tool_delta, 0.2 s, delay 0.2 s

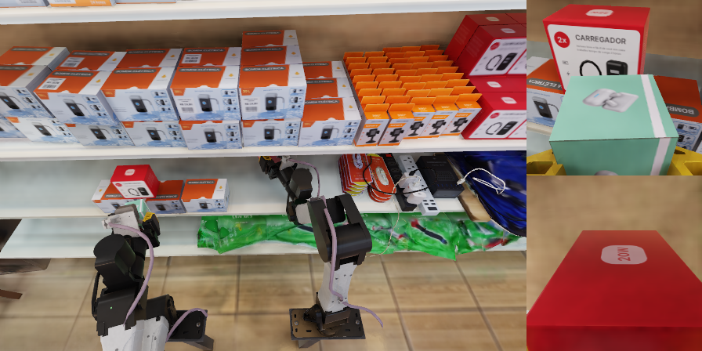R 20 608 589, -46 -19 87, 87 8 48, 52. L -347 599 329, -26 24 93, 96 1 27, 43. Camera 748, -1 78 62, 100 1 0

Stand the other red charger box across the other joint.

R525367530551511509485 L500500500500500500483
